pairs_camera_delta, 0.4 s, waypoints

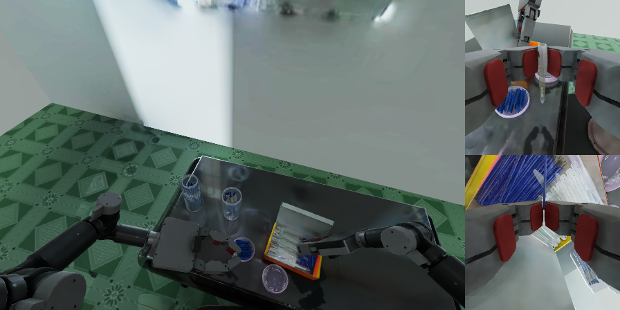R 263 362 872, -46 41 79, -85 5 -52, 11. L 20 334 726, 92 29 25, -6 74 -67, 13. Base. Camera 925, 1 -67 -74

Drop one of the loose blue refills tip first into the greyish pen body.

R: position x=+2 y=-10 z=-3 rotation rx=+3.5 ry=+2.4 rz=-0.2 grip=-1 | L: position x=+1 y=+1 z=-1 rotation rx=-0.2 ry=+0.0 rz=-0.1 grip=-1 | base forward=+0 left=+0 turn_left=+0.1
